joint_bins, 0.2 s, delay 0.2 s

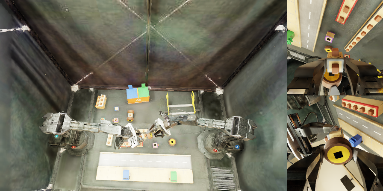R joints -20 -7 41 92 35 3, 19 -27 188, -32 84 -44, -27 -52 -81, 51. L joints -1 -4 25 2 35 152, 3 22 165, 2 -55 -83, 90 37 -22, 31. Camera -224 7 1240, 44 1 -90, 3 -100 0

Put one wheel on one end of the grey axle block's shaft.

130 130 127 128 127 128 49 130 127 125 127 128 130 0
